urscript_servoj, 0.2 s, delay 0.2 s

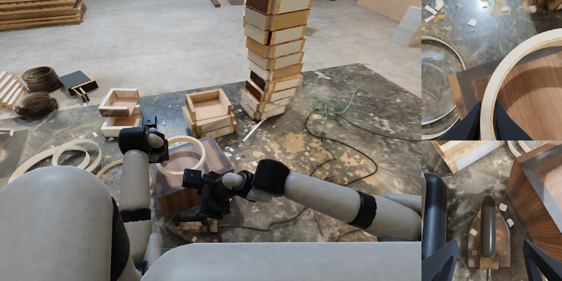R joints -17 36 -62 -125 -2 49 -33, 342 95 196, 3 62 -78, 100 -4 0, 65. L joints 10 5 7 -125 7 82 2, 521 246 195, 53 5 -84, 10 -99 1, 14. Torso joints 23. Base. Camera 65 61 740, 69 0 -72, 0 -100 -1
servoj([-0.2956, 0.6234, -1.0813, -2.1901, -0.0434, 0.8601, -0.5781]) # right
rq_move(70) # right
servoj([0.1718, 0.0929, 0.1204, -2.1845, 0.1147, 1.4343, 0.0412]) # left
rq_move(215) # left
set_torso([0.023])
set_base([0.000, 0.000, 0.0000])

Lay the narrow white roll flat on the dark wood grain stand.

rq_move(71) # right
servoj([0.1838, 0.0834, 0.0858, -2.1564, 0.1048, 1.3945, 0.0510]) # left
rq_move(255) # left
set_base([0.000, 0.000, 0.0002])
